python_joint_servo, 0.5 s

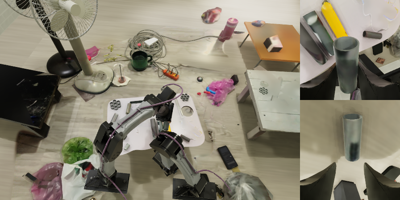R joints 55 136 23 28 19 16, 127 -131 -185, 31 -12 -94, 56 -78 29, 46. L joints -38 105 94 -52 5 -31, 309 -55 160, 30 -35 -89, -19 -93 30, 33. Camera -110 21 985, 55 3 -84, 9 -100 2
right.servo_j([0.953, 2.373, 0.398, 0.492, 0.330, 0.280])
right.gripper.move(0.046)
left.servo_j([-0.669, 1.826, 1.637, -0.915, 0.086, -0.549])
left.gripper.move(0.033)

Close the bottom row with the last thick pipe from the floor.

left.servo_j([-0.519, 1.768, 1.314, -0.832, -0.098, -0.715])
left.gripper.move(0.000)
